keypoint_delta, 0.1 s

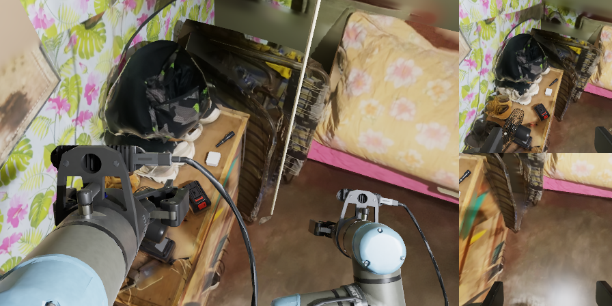R 253 903 348, 7 88 47, 99 1 -17, 88. L -126 498 252, 0 70 71, 100 0 0, 87. Camera 1313, 0 85 52, 100 0 0

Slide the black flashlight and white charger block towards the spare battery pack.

R494493523499500499498504494 L500500500500500501500500500
